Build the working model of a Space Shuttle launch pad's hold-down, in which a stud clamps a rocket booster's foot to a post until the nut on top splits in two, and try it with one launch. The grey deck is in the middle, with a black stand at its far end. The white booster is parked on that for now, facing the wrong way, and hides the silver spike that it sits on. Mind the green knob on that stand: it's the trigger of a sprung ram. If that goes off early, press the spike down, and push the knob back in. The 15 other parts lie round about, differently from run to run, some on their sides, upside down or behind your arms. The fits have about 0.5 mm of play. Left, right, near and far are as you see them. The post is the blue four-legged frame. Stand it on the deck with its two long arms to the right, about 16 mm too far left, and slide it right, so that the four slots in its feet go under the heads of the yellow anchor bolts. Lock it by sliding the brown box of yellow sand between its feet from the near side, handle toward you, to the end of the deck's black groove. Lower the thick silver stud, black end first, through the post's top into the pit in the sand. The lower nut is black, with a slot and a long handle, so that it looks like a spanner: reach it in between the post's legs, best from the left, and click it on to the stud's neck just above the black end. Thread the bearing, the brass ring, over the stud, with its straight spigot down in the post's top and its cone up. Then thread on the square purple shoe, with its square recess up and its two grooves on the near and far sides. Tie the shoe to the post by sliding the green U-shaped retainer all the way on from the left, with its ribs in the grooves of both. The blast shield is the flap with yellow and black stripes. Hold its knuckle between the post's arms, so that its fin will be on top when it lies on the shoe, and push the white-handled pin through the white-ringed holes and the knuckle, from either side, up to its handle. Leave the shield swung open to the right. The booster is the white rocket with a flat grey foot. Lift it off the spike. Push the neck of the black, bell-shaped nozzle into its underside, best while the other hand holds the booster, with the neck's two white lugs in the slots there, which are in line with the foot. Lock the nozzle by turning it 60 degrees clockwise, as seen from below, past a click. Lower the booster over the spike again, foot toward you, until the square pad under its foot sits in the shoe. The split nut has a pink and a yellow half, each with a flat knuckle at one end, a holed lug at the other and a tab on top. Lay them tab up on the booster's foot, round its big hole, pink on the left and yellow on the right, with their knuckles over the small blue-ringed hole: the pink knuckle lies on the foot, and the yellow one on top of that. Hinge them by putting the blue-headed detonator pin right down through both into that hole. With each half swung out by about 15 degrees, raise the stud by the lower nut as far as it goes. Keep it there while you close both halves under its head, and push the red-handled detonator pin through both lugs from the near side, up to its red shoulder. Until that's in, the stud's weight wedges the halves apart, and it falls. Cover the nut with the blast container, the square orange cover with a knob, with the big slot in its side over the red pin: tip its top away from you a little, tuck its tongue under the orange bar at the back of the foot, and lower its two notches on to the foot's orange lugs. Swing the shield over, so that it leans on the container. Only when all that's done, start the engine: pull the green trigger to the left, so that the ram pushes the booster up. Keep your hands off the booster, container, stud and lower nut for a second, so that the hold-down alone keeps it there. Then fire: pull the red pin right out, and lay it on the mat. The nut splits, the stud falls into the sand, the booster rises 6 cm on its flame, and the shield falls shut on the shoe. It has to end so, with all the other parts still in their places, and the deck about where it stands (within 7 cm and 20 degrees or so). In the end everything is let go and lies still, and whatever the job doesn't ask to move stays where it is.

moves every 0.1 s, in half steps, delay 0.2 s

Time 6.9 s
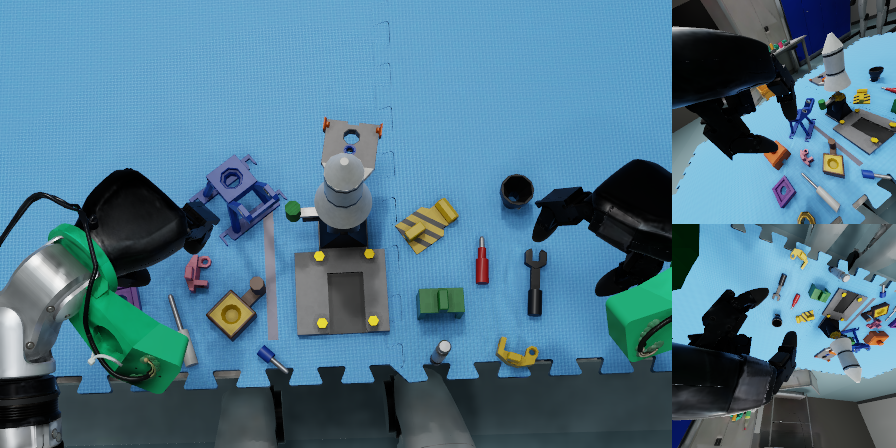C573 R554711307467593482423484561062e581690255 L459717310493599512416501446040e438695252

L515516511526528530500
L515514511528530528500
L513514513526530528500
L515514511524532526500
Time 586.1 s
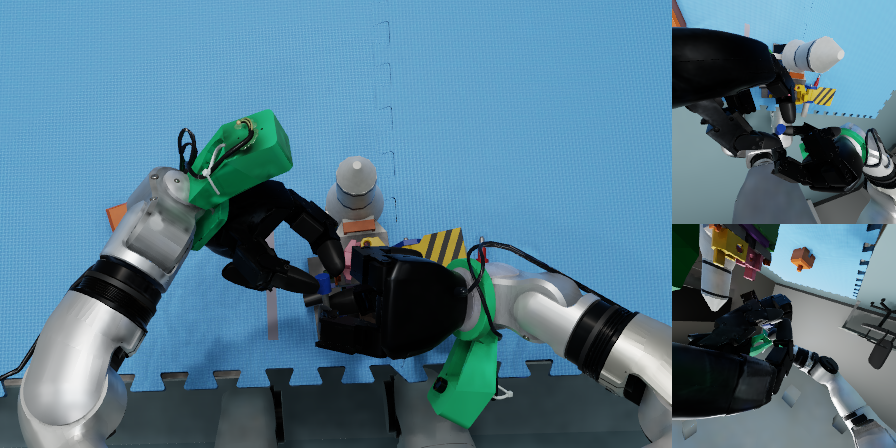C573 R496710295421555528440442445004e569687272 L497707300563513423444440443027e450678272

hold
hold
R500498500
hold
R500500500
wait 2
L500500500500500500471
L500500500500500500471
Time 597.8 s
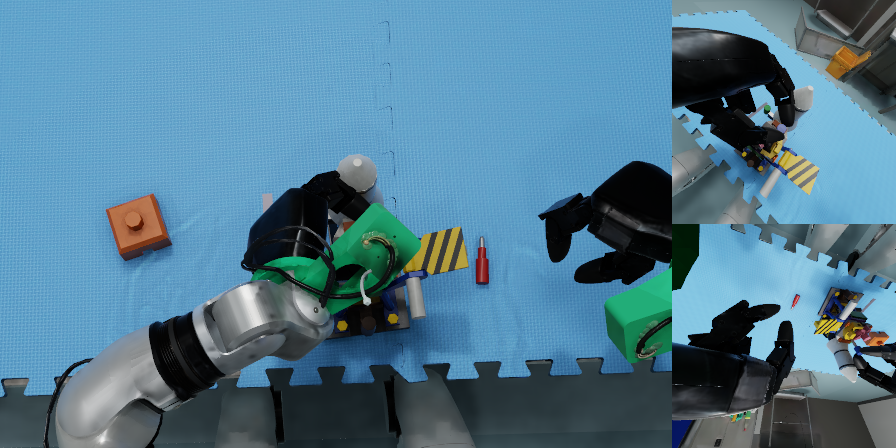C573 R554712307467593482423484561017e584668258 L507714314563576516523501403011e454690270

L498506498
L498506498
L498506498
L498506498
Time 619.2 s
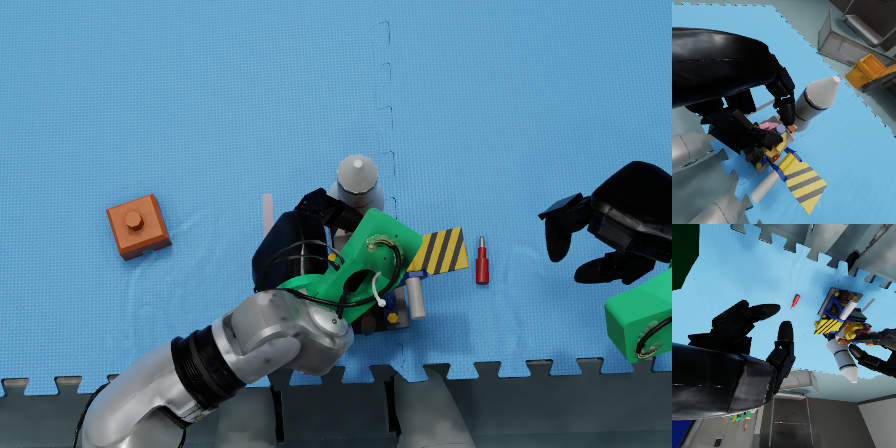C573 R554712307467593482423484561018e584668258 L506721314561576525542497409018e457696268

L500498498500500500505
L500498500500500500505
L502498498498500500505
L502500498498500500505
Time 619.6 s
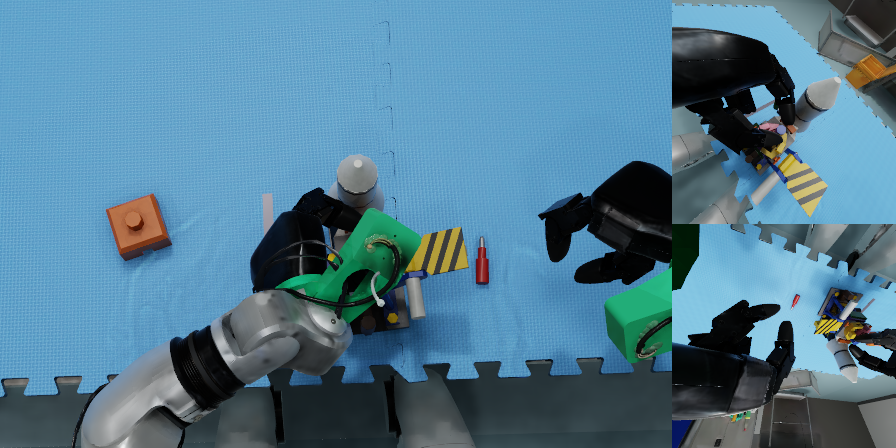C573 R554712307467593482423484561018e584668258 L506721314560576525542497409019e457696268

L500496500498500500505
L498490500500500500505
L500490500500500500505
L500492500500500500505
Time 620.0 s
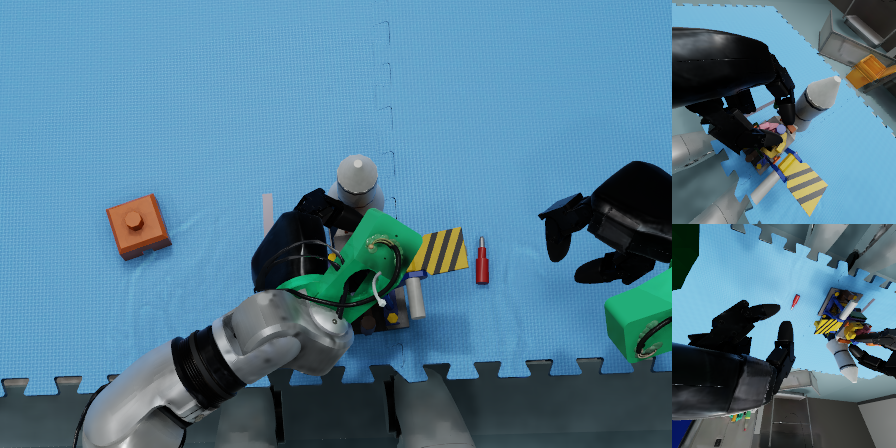C573 R554712307467593482423484561018e584668258 L506721314560576525542497409019e458696268

L500494500500502500505
L500496500500502498505
L500496500500502498505
L502494500500500500505
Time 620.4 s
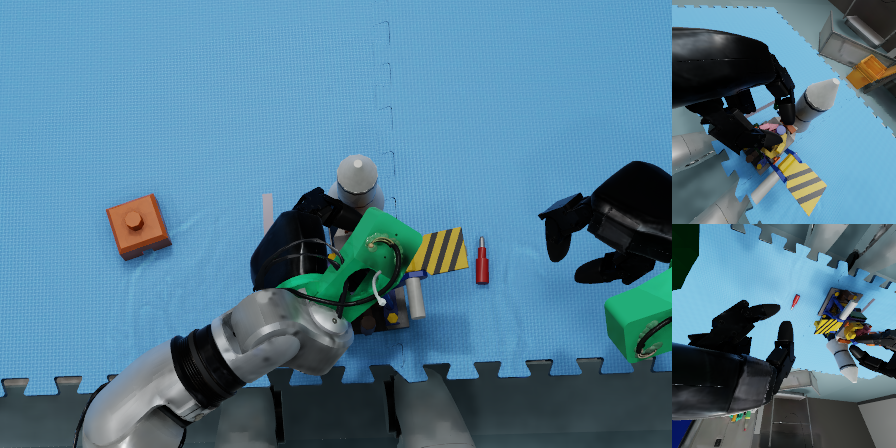C573 R554712307467593482423484561018e584668258 L506721314560576525542497409019e458696268

L500496500500500500505
L500496500500500500505
L498496500500500500505
L500496500500500500505
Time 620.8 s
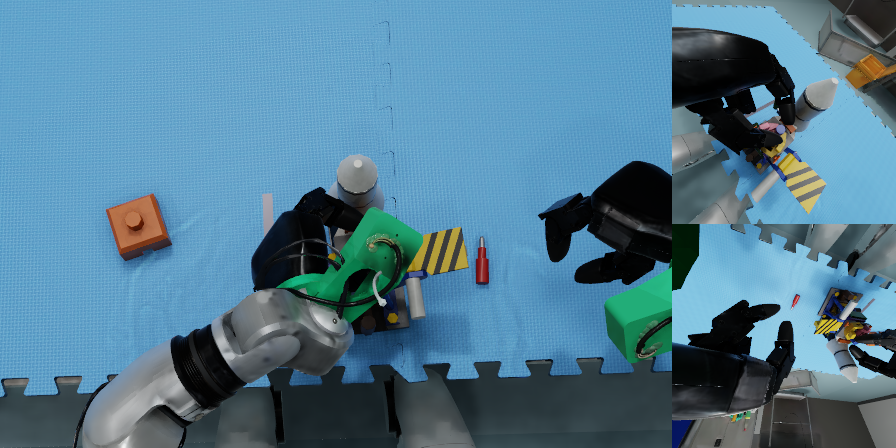C573 R554712307467593482423484561018e584668258 L506720314560576525542497409019e458696268

L500496500500500500505
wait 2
R518514501510494495500 L492468497
R536530505521486490500 L482440495500504500500
R536528503517488489500 L488448493
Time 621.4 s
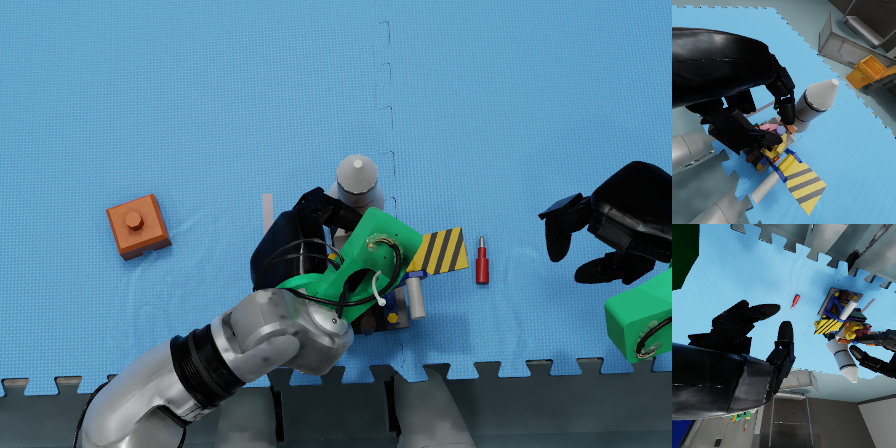C573 R554712307467593483422484561018e584669259 L505720314560576526543497410020e457696268

R528532504519486485500 L473476488502518502500
R522540504525484484500 L455496487505532508500
R516552501530480480500 L435496489513540513500
R514552503532480478500 L443498486513546513500
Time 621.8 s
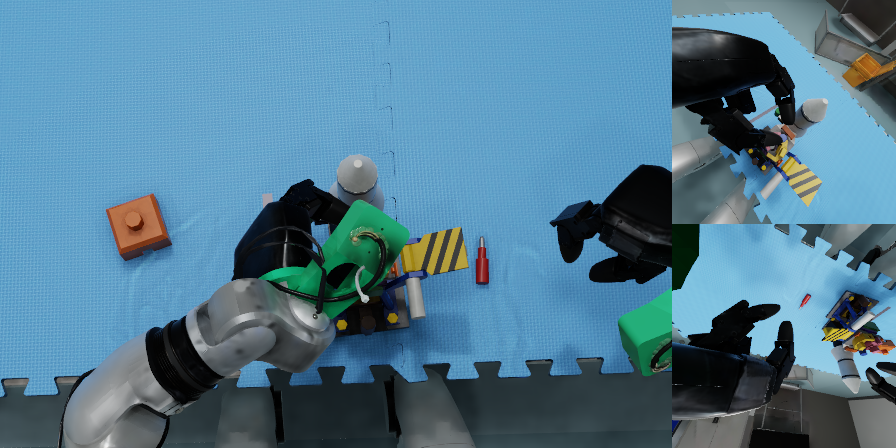C573 R558717308474596492417482552018e583672260 L501713313561576522536497407020e453692268

R504552504532480476500 L449500484511548513500
R494554506532478476500 L449498488513548511500
R484554505534478478500 L443498490513546513500
R478552504534478478500 L447496488513548511500
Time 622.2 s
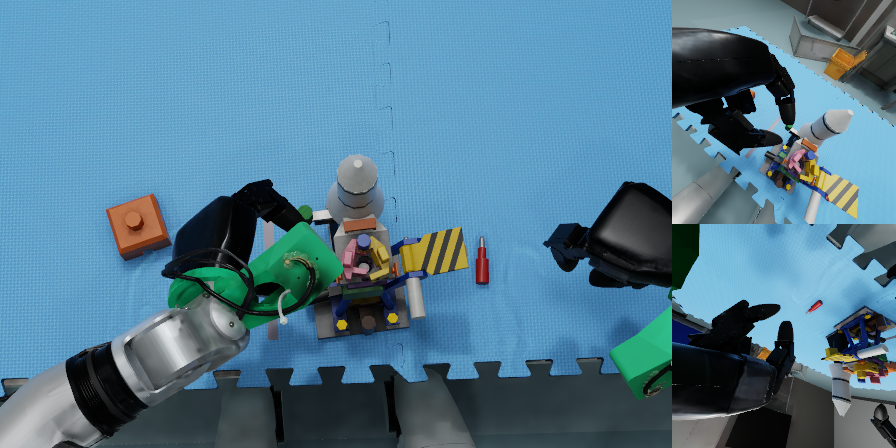C573 R560726309485599508409483539018e583674260 L489713311559580511512504401020e439684260

R469550506534478478500 L441498488511546513500
R461548507536476479500 L441500490513546513500
R451550506536478479500 L438498491513548513500
R446550504536478479500 L437498489513548513500
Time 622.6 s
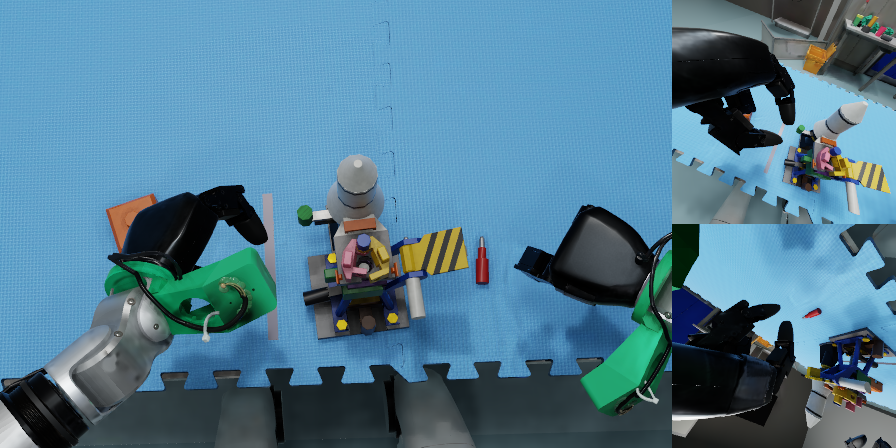C573 R555735309494597525404488524018e583678260 L478713308555584500485510402020e431677252

R440544504532480480500 L433498489513546513500
R442538502527482482500 L433500489511542513500
R458526499517488487500 L448498494509526509500
R480526502511494491500 L450496494507524509500
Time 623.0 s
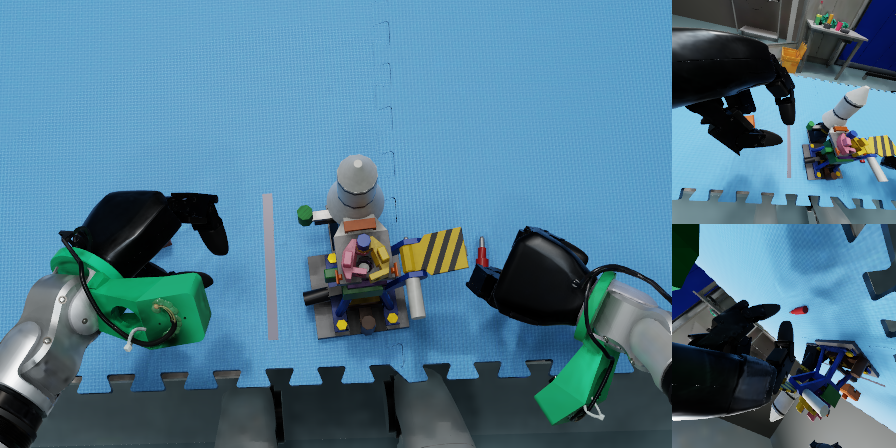C573 R544743310500590543401495510018e580685260 L468713307548587491457514411020e430675248

R490528505504496494500 L454494495507524509500
R490532505502496496500 L452494496507524509500
R496522502 L464494497508514505500
R500510500 L470494498506510502500
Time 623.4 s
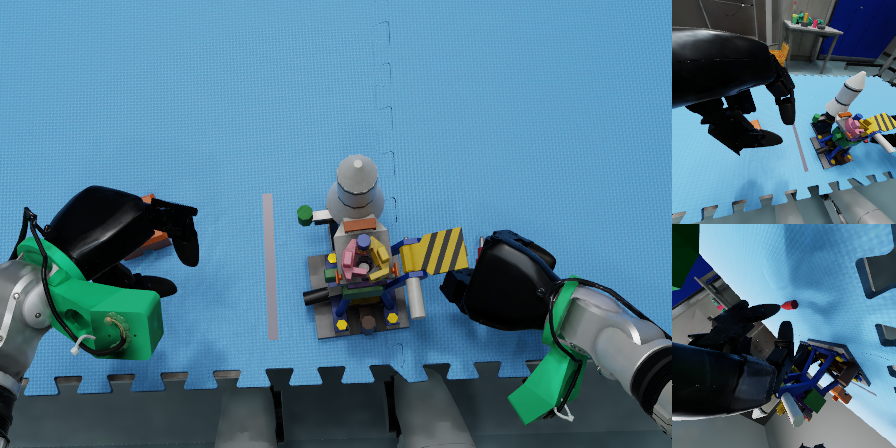C573 R540746312501587549400498507018e578689262 L462714305542590486443515419020e430676248

R498504496 L472492500506510502500
R496504496 L472494500504510504500
R496504496 L472492500506508504500
R496504494 L474492498506508502500
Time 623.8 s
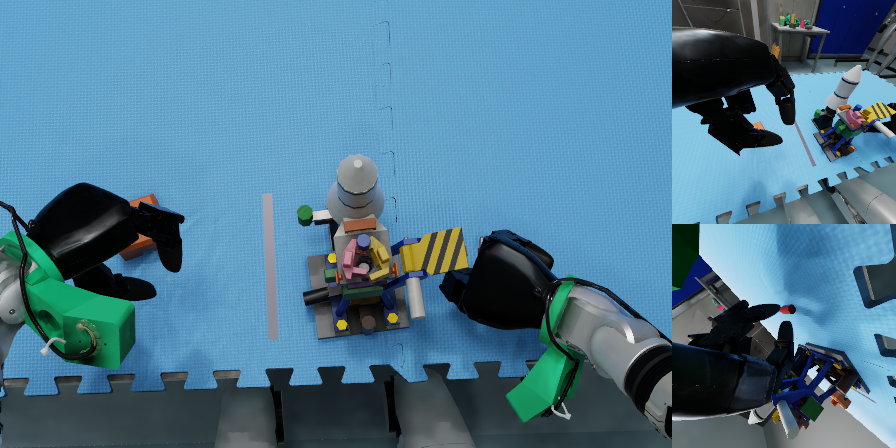C573 R540749312503587549400499507018e576690262 L457714304537591484433515427020e431678250

R496502494 L474494500506508502500
R494502494 L476492500504506502500
R494502494 L480492501
R496504496 L488492501
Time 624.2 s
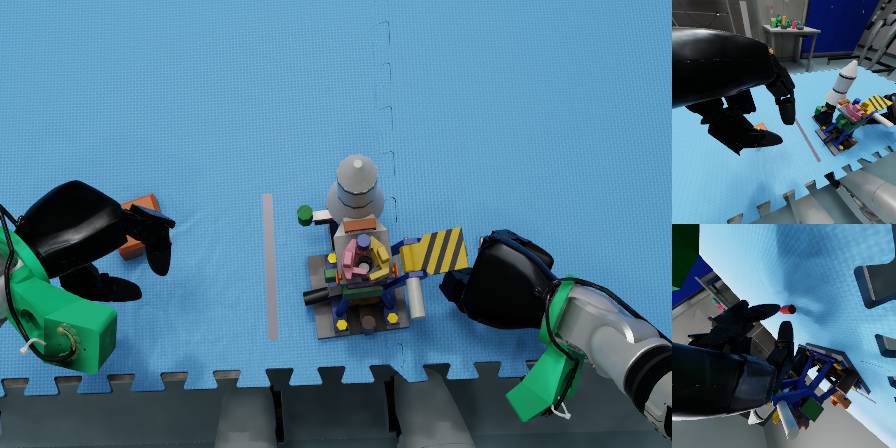C573 R540749313503587549400499507018e576691262 L454714304534593484428515432020e432679252

R496504496 L494492504
R498504496 L496492504
R496502494 L494492504
R496502494 L494492504
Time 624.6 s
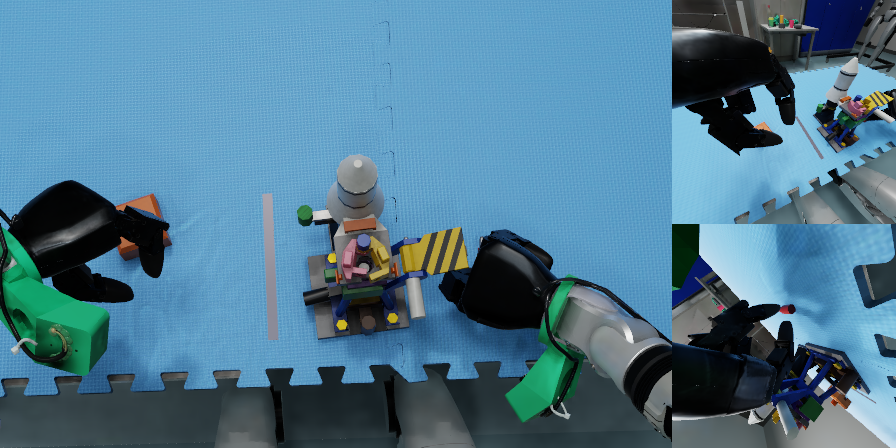C573 R540749313503587549400499507018e576691263 L453714303532593483426513434020e433679253

R496502494 L494492504
R496502494 L494492504
R496502496 L494492504
R498502496 L494492504
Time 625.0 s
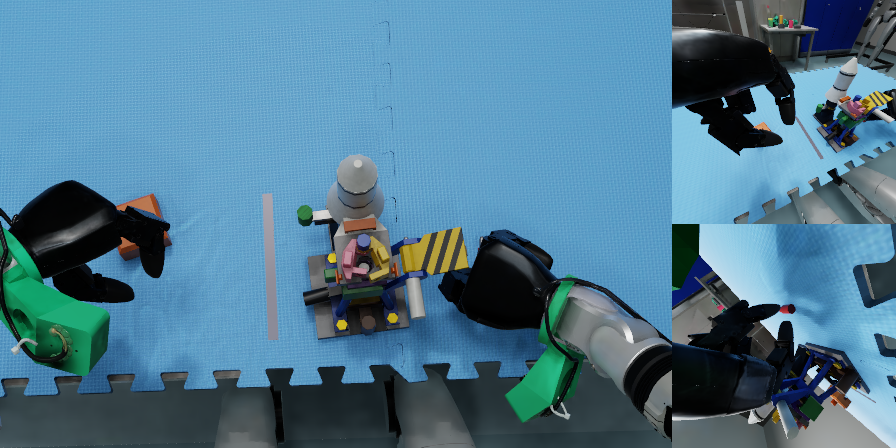C573 R540749312503587549400499507018e576691263 L453714303532593483426514434020e433679253

R498504496 L494492504
R498504494 L494492504
R498502494 L494492504
R496502496 L496492504
R496502494 L494492504502496496500
R496512500 L494492504502496496500
R498518504498494500500 L494492504502496496500
R502522506 L494490504
R504520504 L496490504
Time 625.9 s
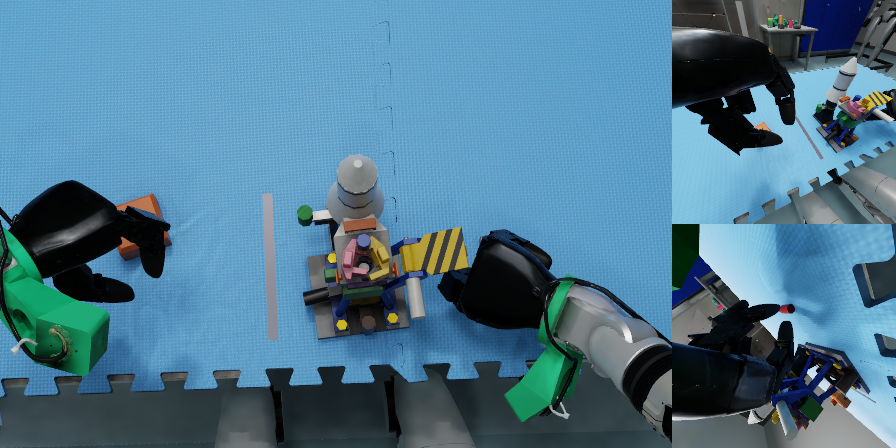C573 R539750313502587549400498507018e576691263 L453714303533593483426514434020e433679253

R502518502 L496494504
R498516502 L496494504
R498516504 L496494504
R500516504 L496494502
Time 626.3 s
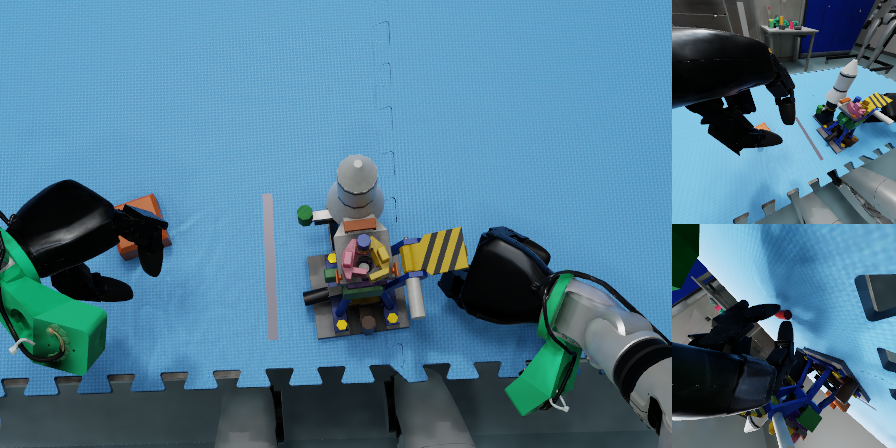C573 R540753314502587549400498506018e573693264 L453714304533593483427514434020e433679253

R498512500 L496494502
R500506496 L496494502
R500504496 L496494502
R498504496 L496494502
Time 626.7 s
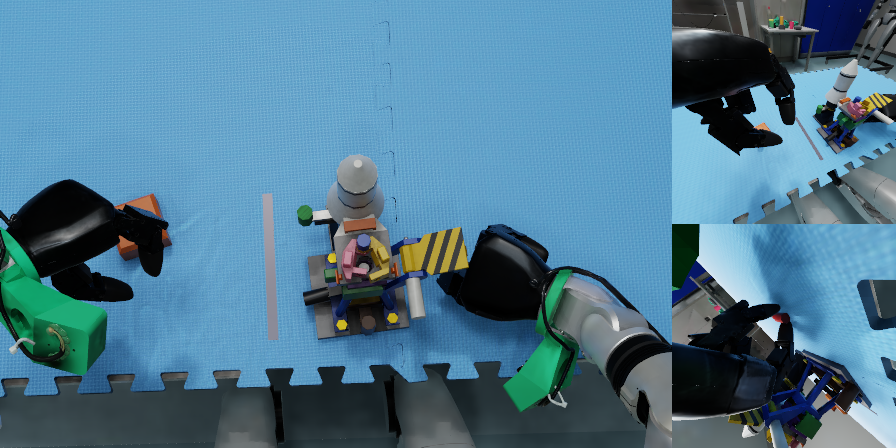C573 R540754315501587549400498506018e571694265 L453714304533593483427514434020e433679254

R498504496 L496494504
R498504496 L494494504
R498504496 L494496504
R500506496 L496494502
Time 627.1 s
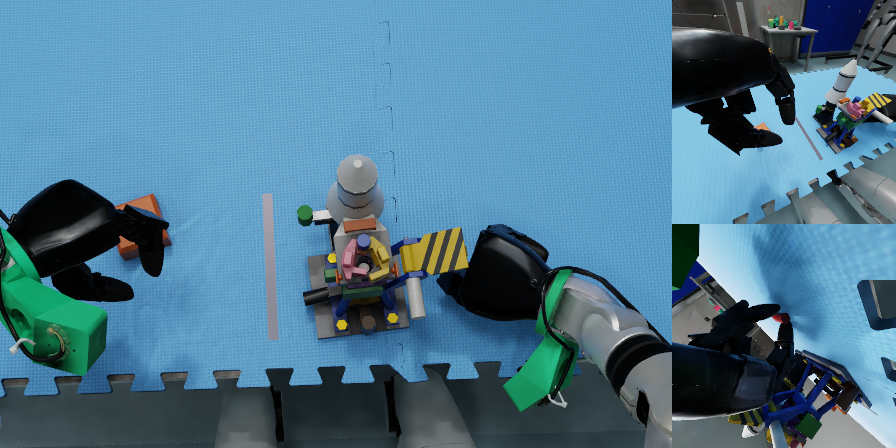C573 R540754316501587549400498506018e571694265 L453714304533593483427515434020e433679254

R498504496 L496494502
R498504496 L498494502
R498504496 L496494502
R500504496 L496494502
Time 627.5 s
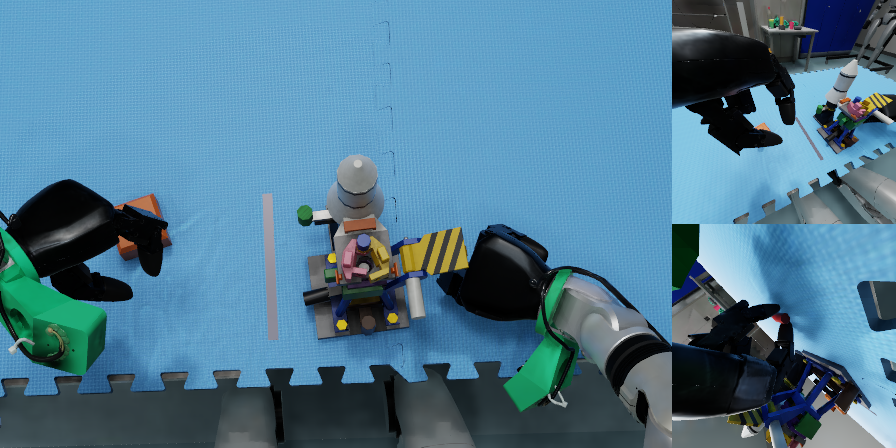C573 R540754316501587549400498505018e571694265 L453714304533593483427514434020e433679254

R500504496 L496494502
R500504496 L496496504
R498504494 L494496504
R499506492496496496500 L494496504
R498506494 L496494502
R498506494 L496494502
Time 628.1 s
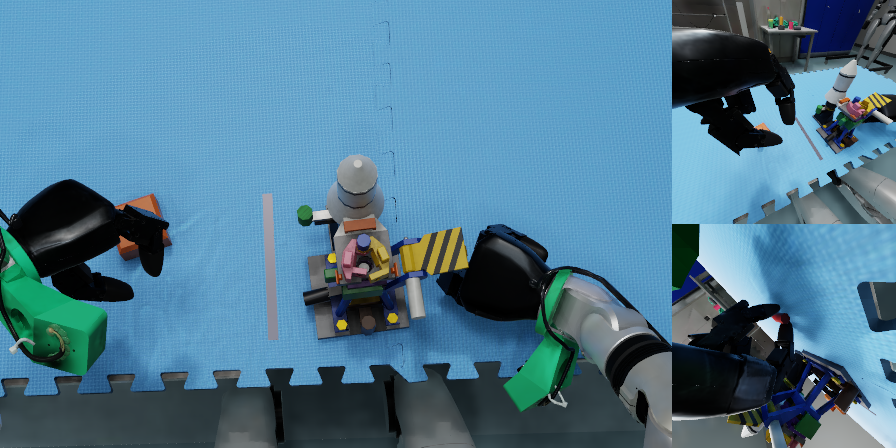C573 R540754316501587549400498505018e571694265 L453714304533593483426515434020e433679254

R500504494 L496494502
R500504494 L496496504
R500504494 L496494502
R498504494 L496494502
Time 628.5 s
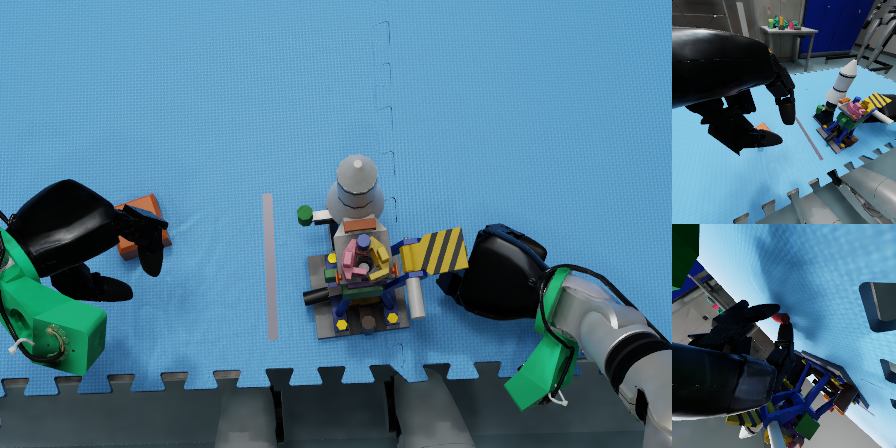C573 R540754316502588548400499505018e571694266 L453713304533593483426515434020e433679254

R500504494 L496496502
R500504494 L496496504
R498504494 L494496504
R498504494 L494496502
R500504494 L496494502
R498504494 L496494502
R498504494 L496496502
R498504494 L494496504
R498504494 L494496504
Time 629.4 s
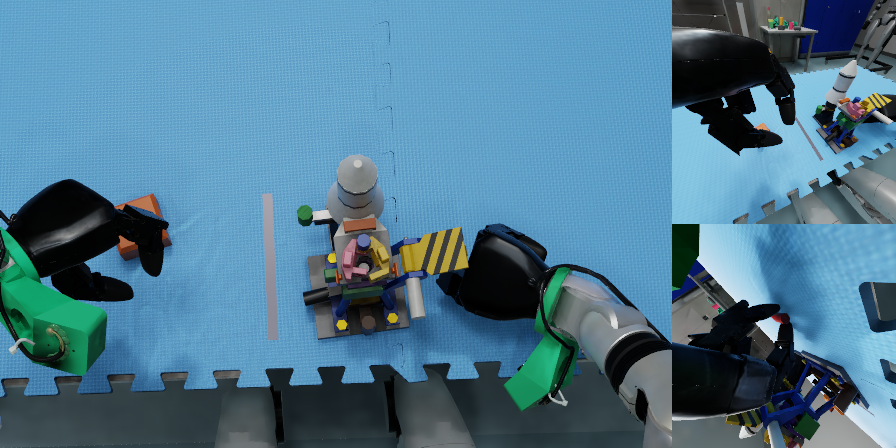C573 R540754316502588548400500505018e571694266 L453713304533593483426515434020e433679254

R500504494498498500479 L494496502
R500504494498498500479 L496494502
R500504494498500500488 L498494502
R500506494498500500491 L496494502
R500506494498500500491 L496494502
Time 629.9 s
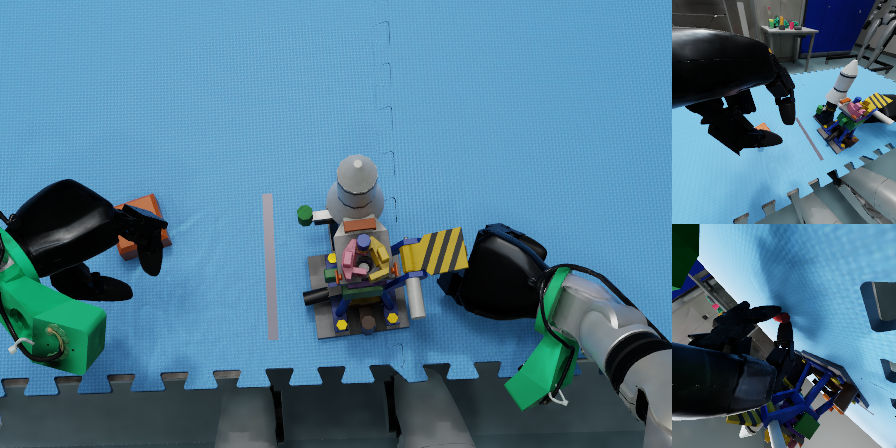C573 R540754316502588548400499504013e571694266 L453714304533593483427515434020e433679254

R500504494498500500491 L494496502
R500504494 L494496504
R498504494 L494494504
R500506494 L494496502
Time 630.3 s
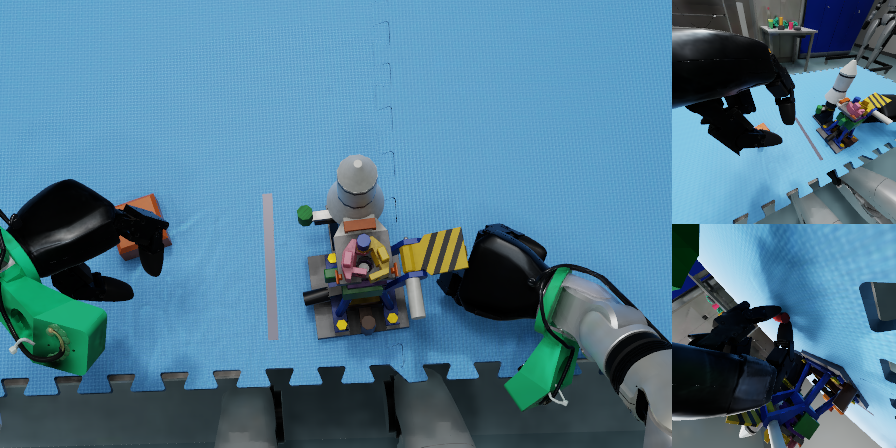C573 R540754316502588548400500504013e571694266 L453713304533593483426515434020e433679254

R500504494 L496494502
R500504494 L496494502
R500504494 L496494502
R500506494 L494494502
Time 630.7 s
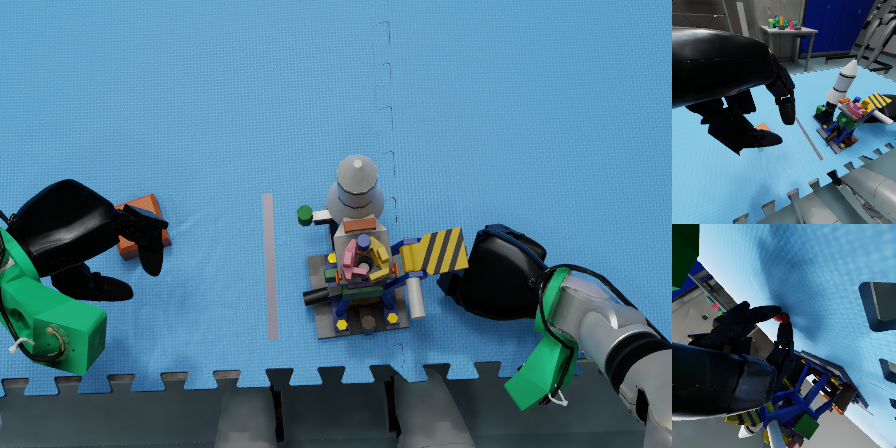C573 R540754315502588548400500504013e571694266 L453714304533593483426515434020e433679254

R500506494 L494496502
R500504496 L494496504
R500504494 L494496504
R500504494 L494496502
R500504494 L496494502
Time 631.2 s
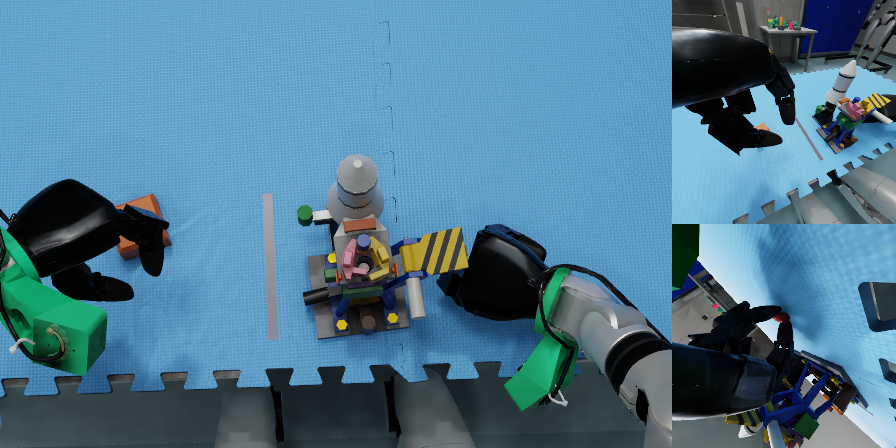C573 R540754315502588548400500504013e571694266 L453713304534593483426515434020e433679254

R500504496 L496494502
R500504496 L496496502
R500490496 L496496502
R500474496 L496496502
R496462496 L496496502
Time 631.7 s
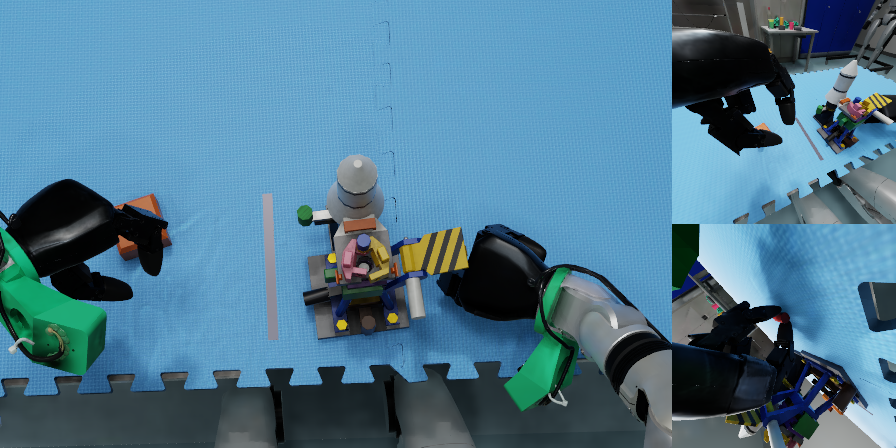C573 R540754315502588548400500504013e572694266 L453713304533593483427515434020e433679254

R496452504 L496496502
R492464505504502504491 L496496502
R488480505504500506491 L496496502
R492490505504500504491 L496496502
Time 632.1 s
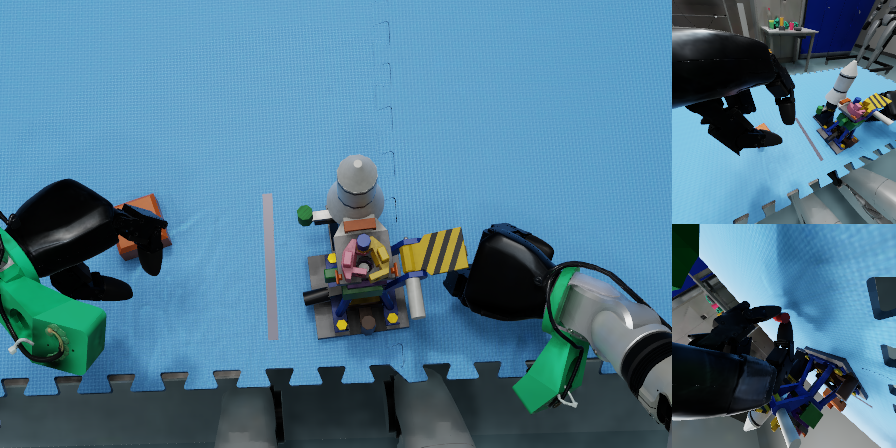C573 R541749314504588547400502504013e575690265 L453713304534593484427515434020e433679254

R498492506 L496498502
R498492506 L496498502
R498492506 L496498502
R500494506 L496498502
R500494506 L496498502
R498494506 L496498502
R500494506 L498498500
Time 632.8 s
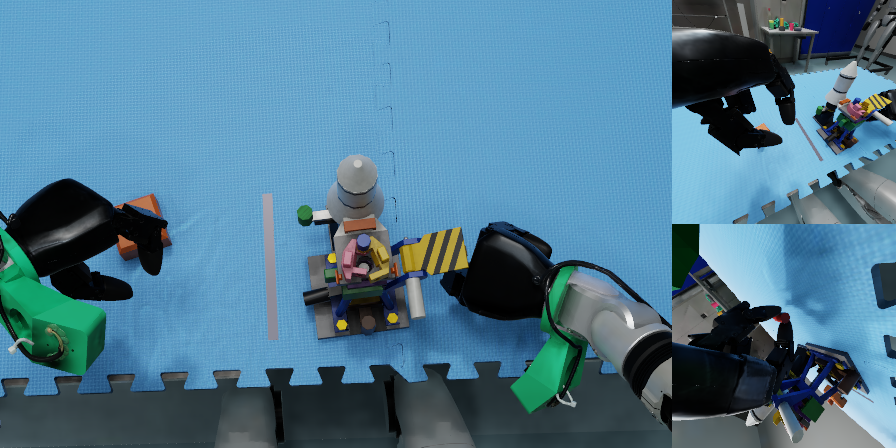C573 R540748314502588547400501503013e575690264 L453713304534593484427515434020e433679254

R500494504 L498496500
R500494504 L498498502
R500494504 L496498502
R498496504 L496498502
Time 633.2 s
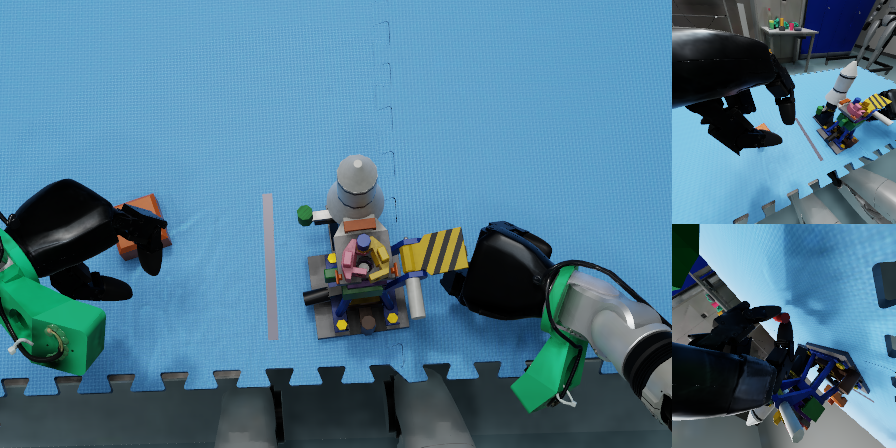C573 R540748314502588547400501503013e575690264 L453713304534593484427515434020e433679253

R498496504 L496496502
R500496504 L496498502
R500498504 L496498502
R498498504 L496496502
L496496502
R498496502 L496498502
R498496502 L496498502
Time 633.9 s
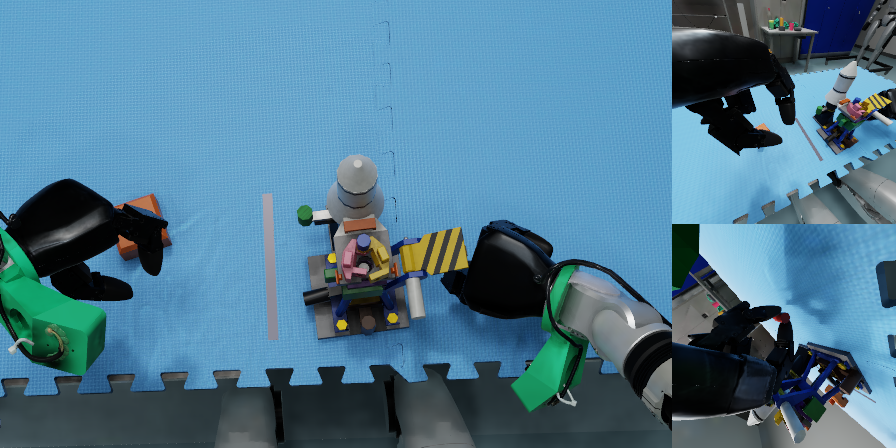C573 R540748314502588548400501503013e575690264 L453713304534593484427515434020e433679254

R498496502 L496496502
L496496502
L498498502
L496498502
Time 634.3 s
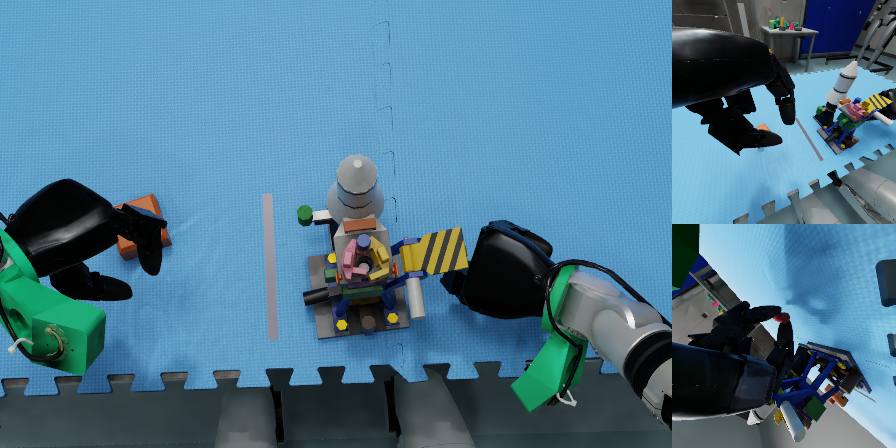C573 R540748314502588548400501503013e576690264 L453713304534593484427515433020e433679254

R512500479502512502491 L496496502
R523504456502520500491 L498496502
R515504459502516502491
R502496468504512504491 L498496502
R510498469504514500491 L498496502
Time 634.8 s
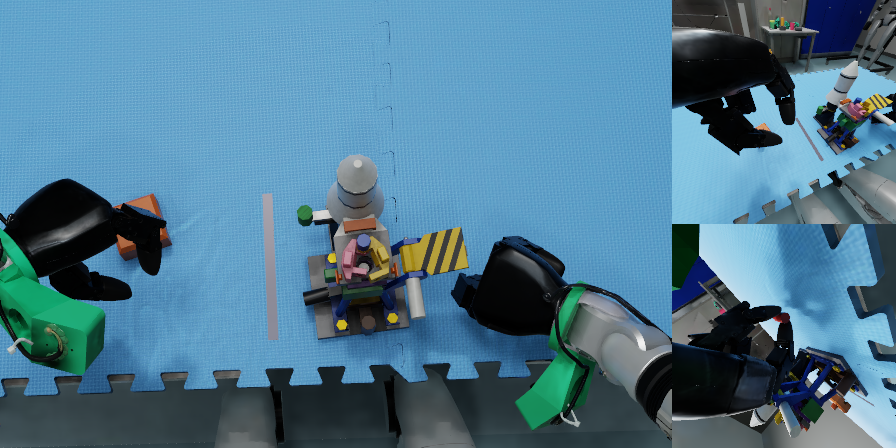C573 R543749310506588547401502510013e579689260 L453713304534593484427515433020e433679254

R515502463502514500491 L496498502
R510500473504512500491 L496498502
R508500479504508500491 L496496502
R503506486 L498496500
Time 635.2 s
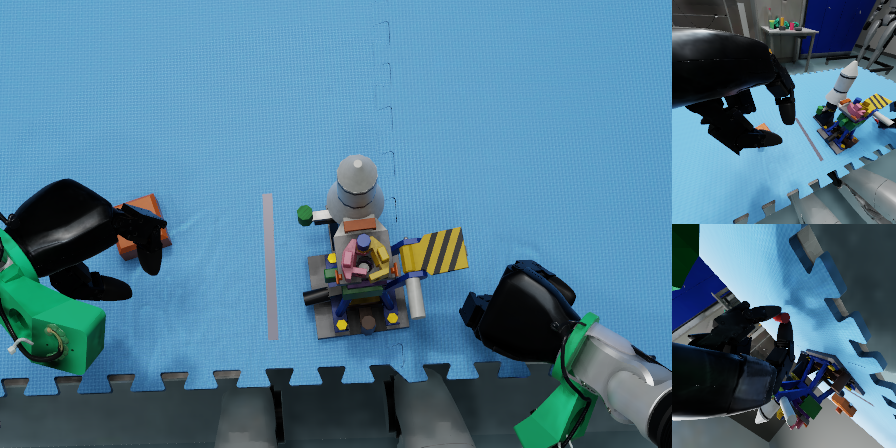C573 R546749304510587548402501519013e582689255 L453713304534593484427515433020e433679254

R503512490
R501518490 L498496502
R505520488498502498491 L496498502
R503522486 L496498502
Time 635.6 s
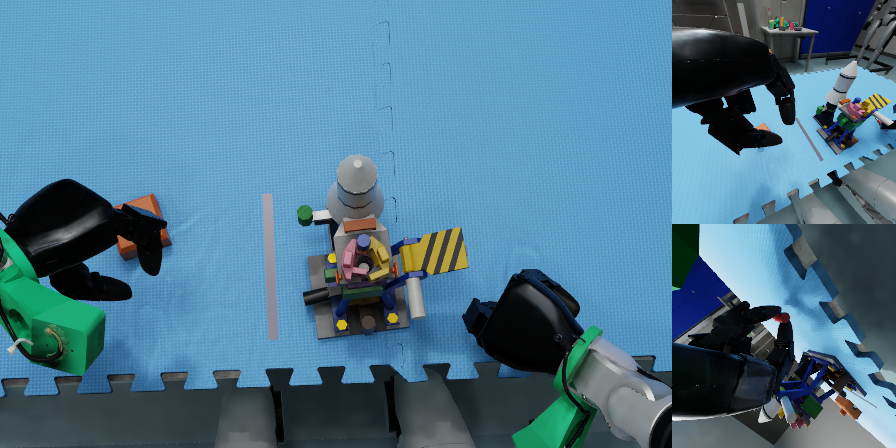C573 R546749303511586549403500522013e583689253 L453713304534593484427515434020e433679253

R503520486 L498498502
R503516488
R501510490 L496498502
R499508490 L496498502
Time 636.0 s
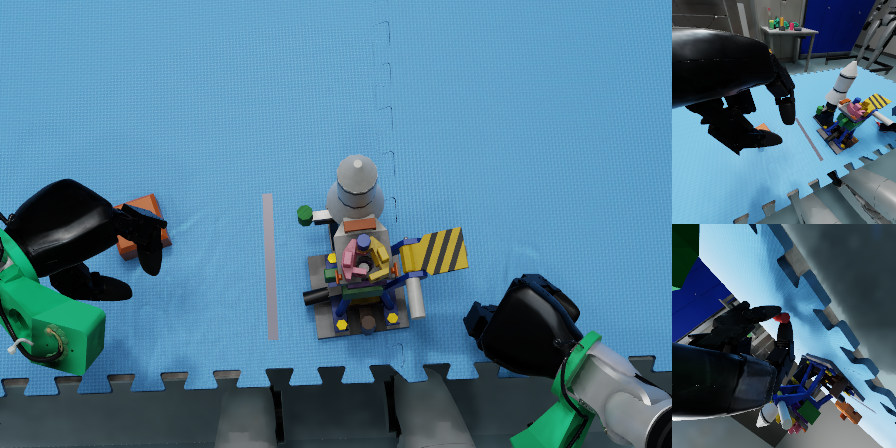C573 R547751302512586549403500524013e582691253 L453713304534593484427515434020e433679253

R499508490 L496498502
R499508490
R499508490
R499508490
R499508490
R499506492
R498504496
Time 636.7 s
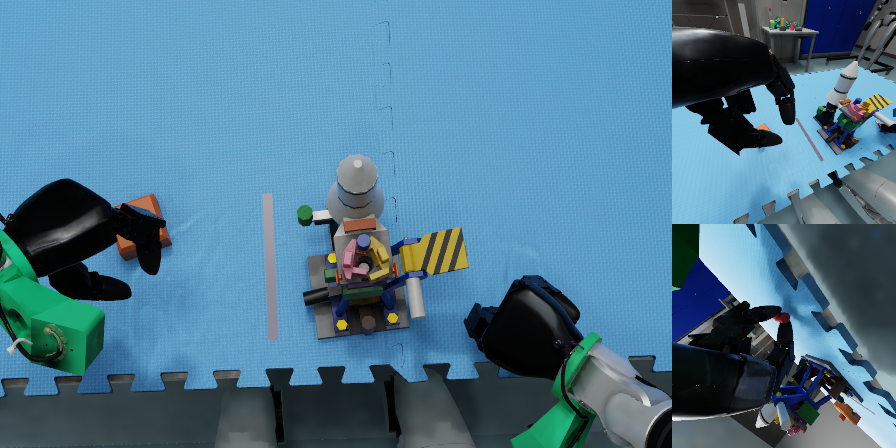C573 R547752302512587549403500524013e582691253 L453713304534593484427515433020e433679253

hold
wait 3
R500506500
R500510500
R502512502502500500491
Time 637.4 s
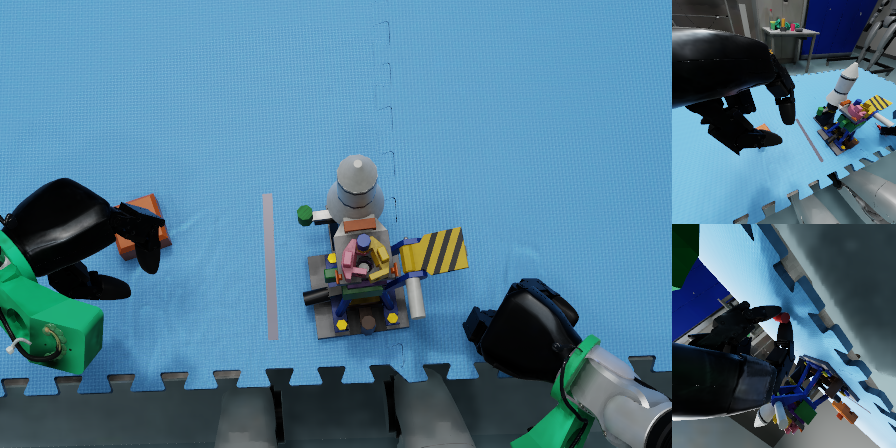C573 R547753301512587548403501523013e582691253 L453713304534593484427516433020e433679253

R502512502
R502508502
R502506500
hold
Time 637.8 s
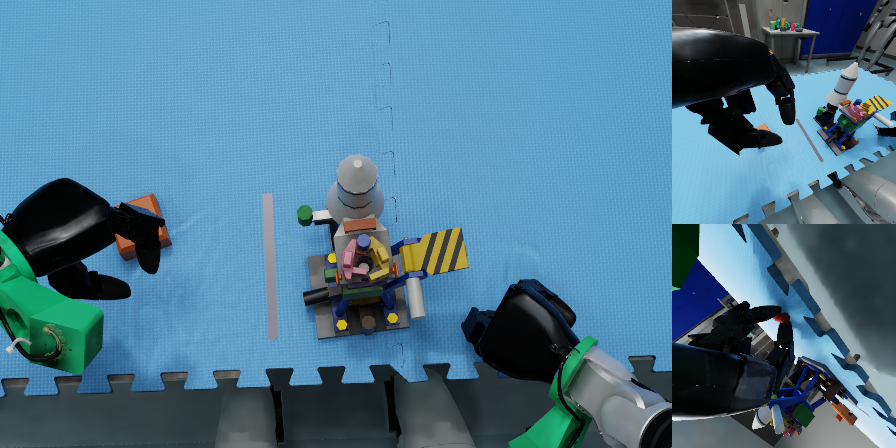C573 R547754301512586549403500523013e581693253 L453713304534593484427516433020e433679253

hold
hold
R502500500500500500518
R502500500500500500518
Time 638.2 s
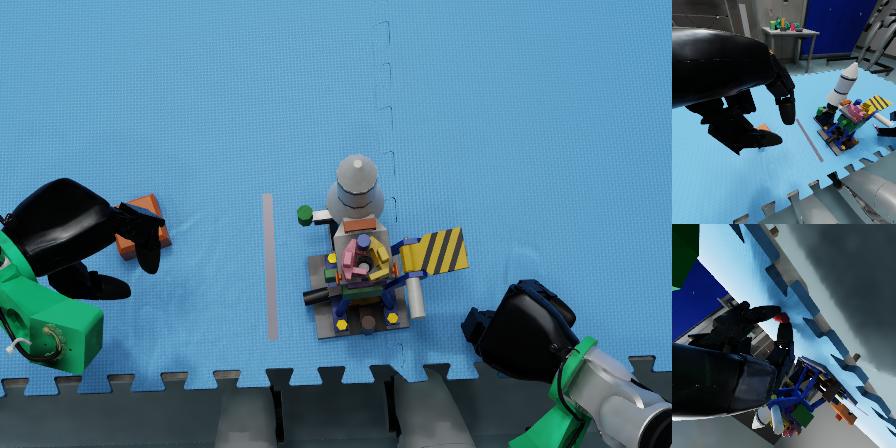C573 R547755301511586549403500523013e581693253 L453713304534593484427516433020e433679253

R502500500500500500513
R502502500500500498508
R502502498500500498507
R502502500498500498507
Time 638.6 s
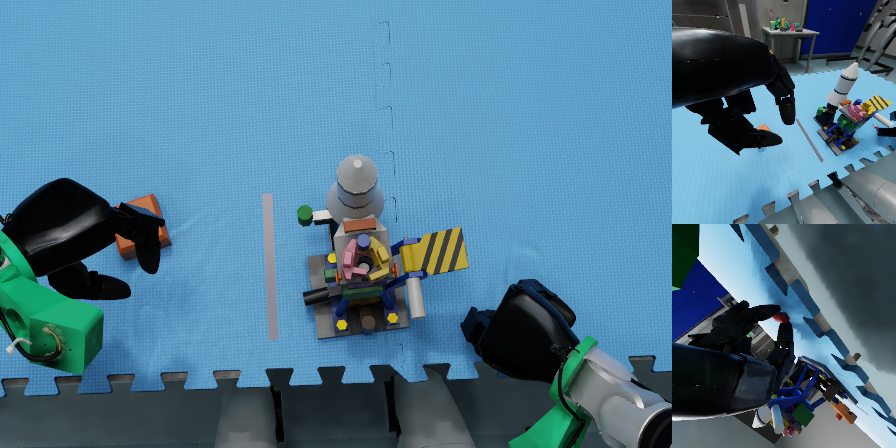C573 R547755301511586550403499522016e581693253 L453713304534593484427516433020e433679253

R502502498498502500507
R502502498498502500506
R502502498498502500506
R502502498498500500506
R502502498498500500506
R499476484498502500506 L520516499502484496517
R496450470498502500506 L538532499505470492517
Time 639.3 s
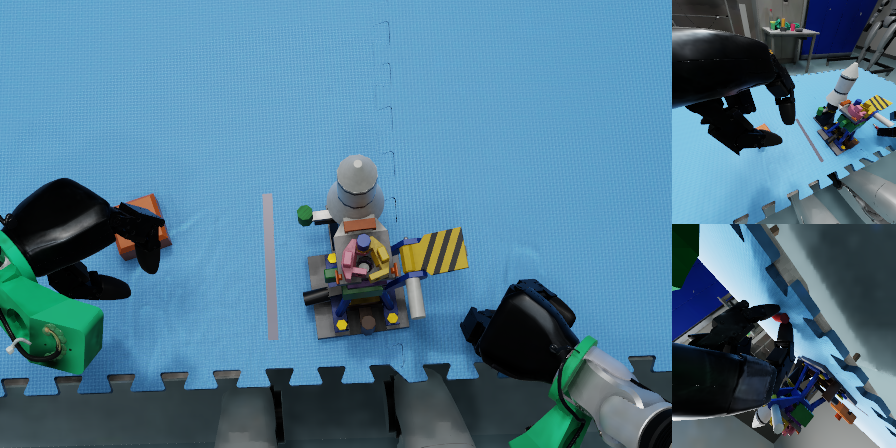C573 R547755302511586550402500522017e581692252 L453713304534593484427516433020e432679253

R494454473498500500506 L532530496504476496514
R492450497489506511506 L544532501504474494510
R497448512478512520505 L546538501507466490508
R503438514468516528505 L556548498507460490507
